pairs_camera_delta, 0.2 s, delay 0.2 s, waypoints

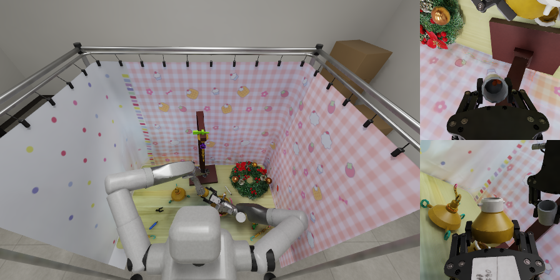R -29 342 1075, -86 -45 24, 46 -89 0, 57. L -31 219 1101, 36 26 90, -91 31 28, 31. Camera 1173, 1 -69 -72

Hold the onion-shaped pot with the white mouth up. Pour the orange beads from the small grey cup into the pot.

R: position x=-10 y=-10 z=+3 rotation rx=-15.5 ry=-7.5 rz=+5.5 grip=-12 | L: position x=+1 y=+0 z=+0 rotation rx=+0.0 ry=+0.1 rz=+0.1 grip=-12
